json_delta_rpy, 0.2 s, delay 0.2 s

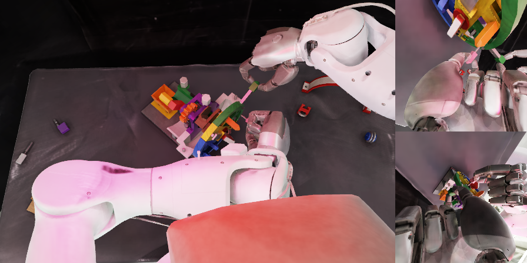R 530 -78 208, -8 12 -99, -72 -69 -2, 14, tips -43 -83 196, -42 -104 195, -25 -78 97, -5 -81 91, 14 -87 81. L 442 -70 167, 66 33 -67, 68 -64 36, 9, tips -41 85 192, -42 103 192, -27 76 99, -5 79 94, 13 84 84. Camera 175 75 803, 37 -1 -93, -3 -100 0

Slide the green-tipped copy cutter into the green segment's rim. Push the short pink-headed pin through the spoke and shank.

{"right": {"position": {"x": -1.8, "y": 1.1, "z": -0.9}, "grip": 0.00}, "left": {"grip": 0.00}}
